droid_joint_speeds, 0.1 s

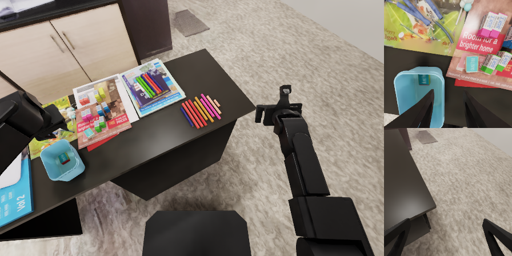R joints -6 8 -1 -85 -1 -1 34, 606 -278 97, 84 -10 -54, -5 -99 12, 99. L joints 16 -49 -24 88 58 54 -72, 493 467 116, 13 10 -99, 66 -76 1, 39. Torso joints 0. Base. Camera 219 26 615, 50 0 -87, 0 -100 0

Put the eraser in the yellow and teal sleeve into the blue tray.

[0.00, 0.00, 0.00, 0.00, 0.00, 0.00, 0.00, 0.01, 0.58, 0.12, -0.53, -0.32, 0.35, 0.19, 0.14, 0.61, 0.000, 0.000, 0.000, 0.00]
